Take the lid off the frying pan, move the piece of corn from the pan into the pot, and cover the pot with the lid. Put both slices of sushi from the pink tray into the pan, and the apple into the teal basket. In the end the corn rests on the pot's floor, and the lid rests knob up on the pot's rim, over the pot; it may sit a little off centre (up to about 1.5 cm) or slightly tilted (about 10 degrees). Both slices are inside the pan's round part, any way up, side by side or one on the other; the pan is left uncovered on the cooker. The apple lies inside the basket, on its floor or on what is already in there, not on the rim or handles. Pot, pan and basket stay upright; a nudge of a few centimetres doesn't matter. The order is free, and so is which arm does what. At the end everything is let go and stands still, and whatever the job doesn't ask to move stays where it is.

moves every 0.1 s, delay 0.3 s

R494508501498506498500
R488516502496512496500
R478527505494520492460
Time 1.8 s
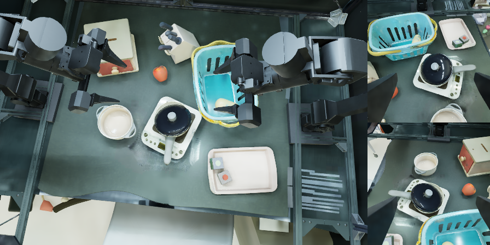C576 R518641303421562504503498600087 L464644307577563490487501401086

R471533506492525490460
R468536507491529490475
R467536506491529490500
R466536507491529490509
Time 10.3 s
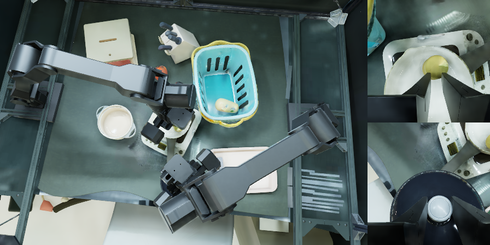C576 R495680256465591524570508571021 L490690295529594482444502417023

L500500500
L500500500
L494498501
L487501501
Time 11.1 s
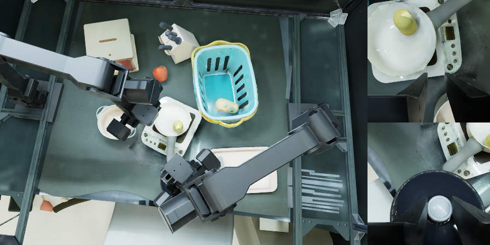C576 R495680256465591524570508571021 L472687296529594483445502417018

L525496498500501500530
L544489498499501499517
L555483497
L545497497
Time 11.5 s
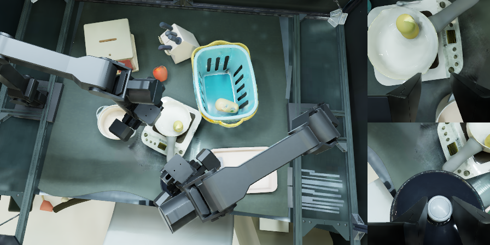C576 R495680256465591524570508571021 L475686296529594483445502417041

L530515498
L513517499
L504506499
hold
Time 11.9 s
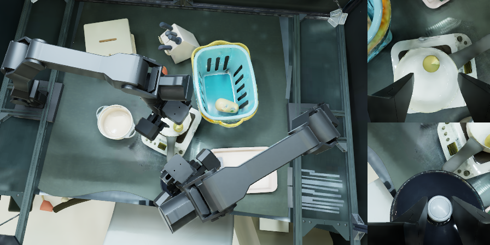C576 R495680256465591524570508571021 L494686295529594482445501417049

hold
hold
hold
hold
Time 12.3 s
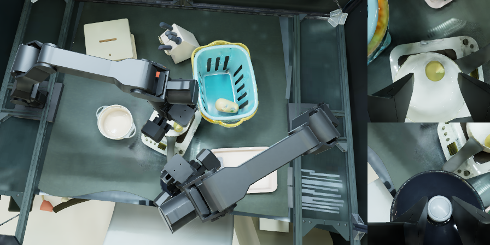C576 R495680256465591524570508571021 L495687295529594482444501417049

L501510500500503498500
L503520499500506496500
L503527498500505497500
L503526498500502498500
L502521499
L501517499
L501509499500500500472
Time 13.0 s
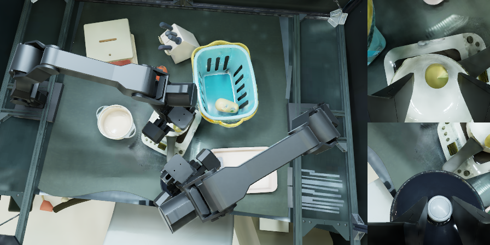C576 R495680256465591524570508571021 L496696294532592480440504420049

L501504500500500500472
L500500500500500500485
L500501500500500500494
L500500500500500500494
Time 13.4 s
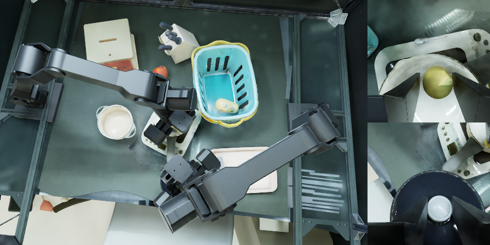C576 R495680256465591524570508571021 L496701294532592480439504421031

L500501500500500500494
L501500500500500500504
hold
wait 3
L499492501
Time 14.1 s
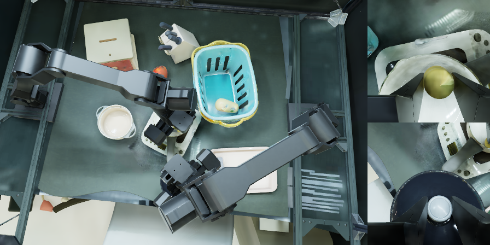C576 R495680256465591524570508571021 L496701294532592480439504421027

L498483501
L495477501
L492477502
L484479502
L477481502
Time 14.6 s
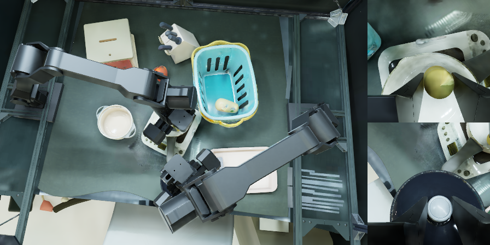C576 R495680256465591524570508571021 L496696294532593480440503420027

L459487503500500502500
L444492505
L435497505501500503500
L435497505
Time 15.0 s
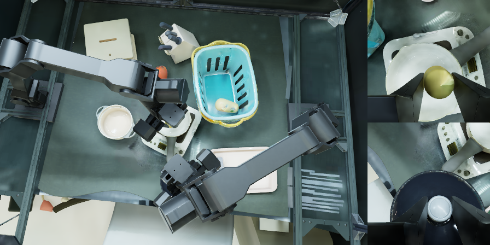C576 R495680256465591524570508571021 L486688295532593480439503421027

L434500505501500502500
L434502506501499503500
L452512504
L469522503
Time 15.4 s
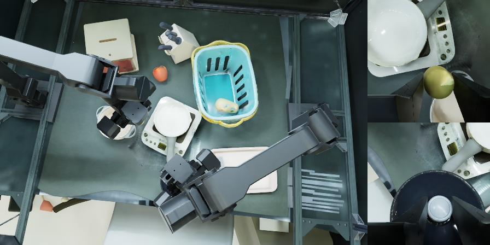C576 R495680256465591524570508571021 L460686297529594480439502421027

L486516502
L496505501
hold
hold
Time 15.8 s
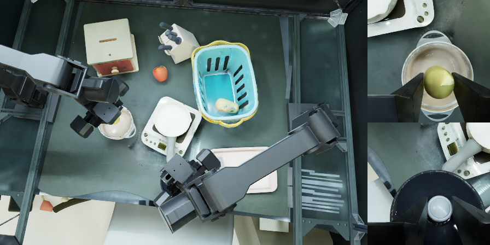C576 R495680256465591524570508571021 L445692298527594481440501420027

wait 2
L500509499501500501500
L499519499502500502500
L498526499
L499528500502499501500
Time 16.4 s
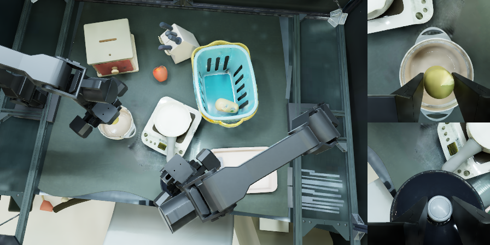C576 R495680256465591524570508571021 L446693298527594481440501420027

L499527500
L499525499
L500520500
L500516500
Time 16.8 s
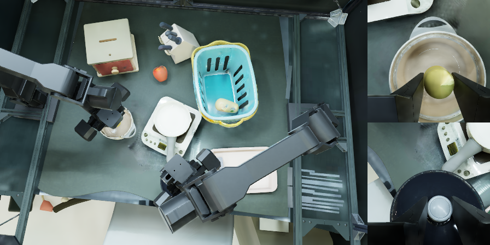C576 R495680256465591524570508571021 L445703298526595484441503420027

L499508500500501500517
L499504500500501500517
L500501499500500500511
hold
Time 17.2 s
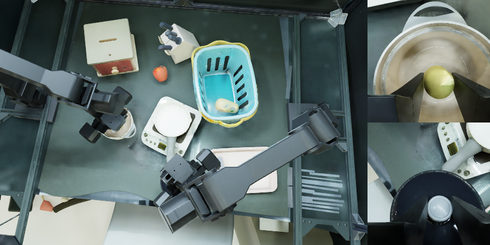C576 R495680256465591524570508571021 L445709298526595484441503420031

L496488501502502497500
L492475503503504493500
L499464509504499489520
L507459515504494487520
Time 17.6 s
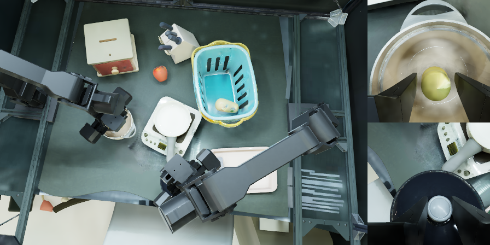C576 R495680256465591524570508571021 L445708298527595484440504420041

L526471530502483490509
L542486543500474494500
L544498555500472498500
L538502560503475499500
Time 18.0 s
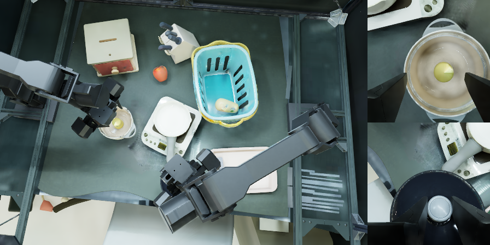C576 R495680256465591524570508571021 L448694304542591492448517417061

L535505562504477500500
L535507560504478499500
L534510545501481498500
L533512531499485497500
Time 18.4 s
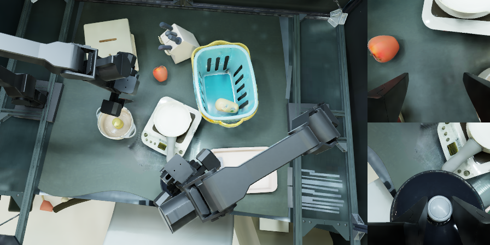C576 R495680256465591524570508571021 L465695327543590511481520404061

L519507513499492498500
L506502504
hold
hold
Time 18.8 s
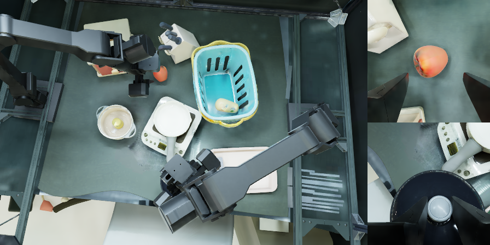C576 R495680256465591524570508571021 L477699341542588520503520402061

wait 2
L502507502
L505514502
L506518502
L507517503
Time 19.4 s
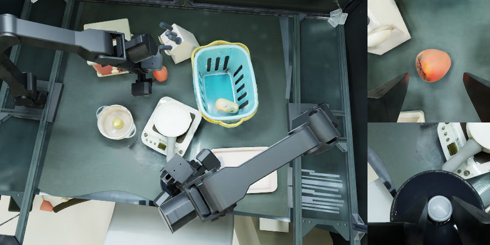C576 R495680256465591524570508571021 L477700341542588520503521402061

L507517503
L507516503
L506515502
L507513502
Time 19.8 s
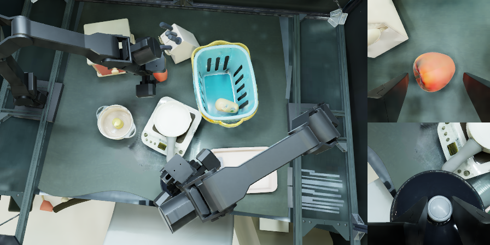C576 R495680256465591524570508571021 L480707343542588520503521402061

L505507501499500500477
L502503500499500500477
L501500499500500500486
L500500500500500500488
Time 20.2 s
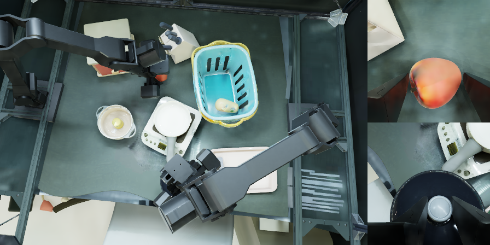C576 R495680256465591524570508571021 L482711343542588520503521402057

L500501499500500500488
L500501499500500500488
hold
hold
L496493498504504497490
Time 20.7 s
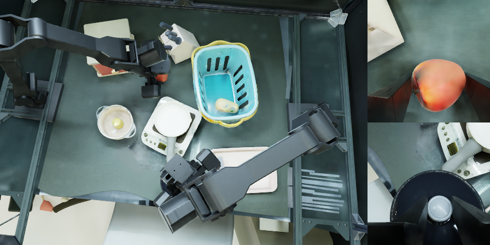C576 R495680256465591524570508571021 L482712343542588520503520402051

L492486496508507495490
L494480494508508493490
L498477493506507493490
L508464490500505488490
L517452486496503484490
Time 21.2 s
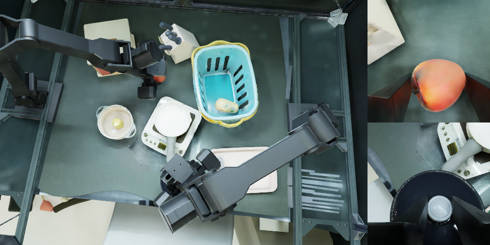C576 R495680256465591524570508571021 L480707342549584523497528404051

R490500508502497501490 L530445484490500482490
R480501517503494503490 L538444484485498483490
R466502531506490505490 L547450484484498486490
R458502539507488507490 L553458484485499490490
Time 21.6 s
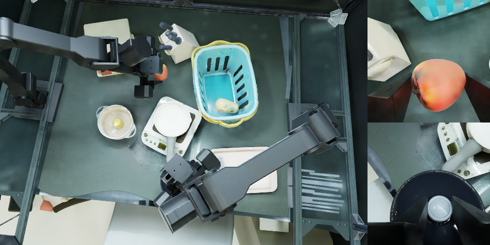C576 R494680256465590524569508572021 L487691337565574518498525403051

R451501545508486508490 L560468486488499495490
R449500547509485508490 L563474486490500497490
R448499547510484509490 L563489489492499500490
R448498547509484510490 L562501490492498501490
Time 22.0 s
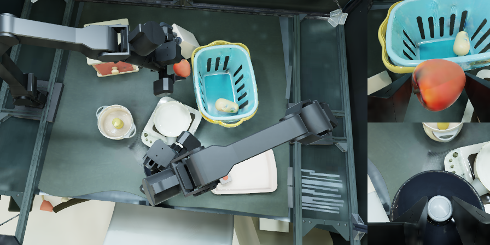C576 R478680270452584524556507583021 L509673331575566505503504400051

R448500546509484510490 L550517494493496502490
R448501546509484511490 L538528498495494501490
R460512534508487506490 L526533501497492501490
R471521523506490502490 L520535502497492501490
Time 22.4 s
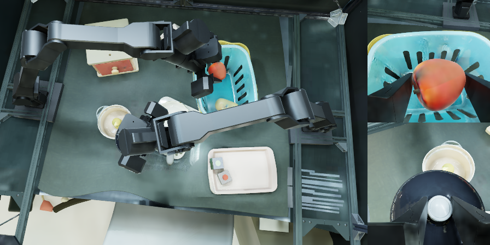C576 R457680289437574521535504594021 L532674327574567500507493400051

R486517509503495499490 L510519502498496500490
R496507502 L504505501
L500498501
L500497500
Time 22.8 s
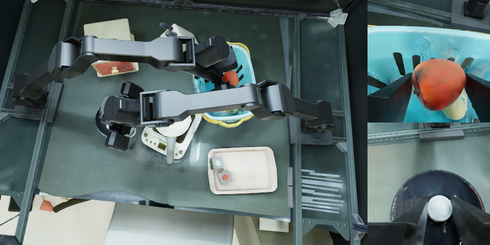C576 R444687299430570516520498598021 L540687328572569504516490402051

hold
hold
hold
hold
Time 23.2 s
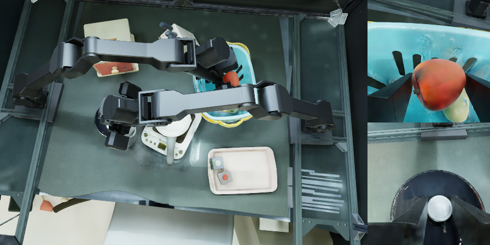C576 R444686299430570516520498598021 L540687328573568504516490402051

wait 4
R498505500500494500490 L503509499499500500490
R497509500501488501490 L506517498498499501490
R496513500501488501490 L507524497
R496514499501492500490 L506524496498500501490
R497512499500496500490 L507523498
R498511499 L507524498499500502490
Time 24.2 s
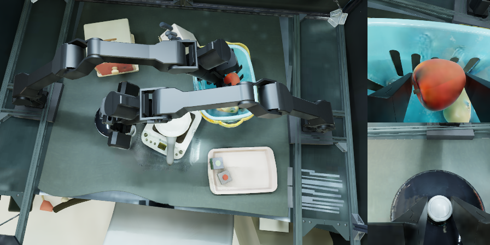C576 R443690299428569509509497600021 L542692328572569504516488402051

R499507500500500500526 L506520499
R500504500500500500526 L505515499
R500501499500500500519 L503509500500500500514
L501504500500500500511
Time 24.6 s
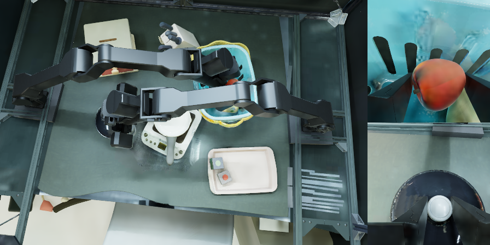C576 R443694298428569506506498600027 L544701327571570503516487402051

L500501500500500500508
hold
L501491499503499498505
L502482498507498495500
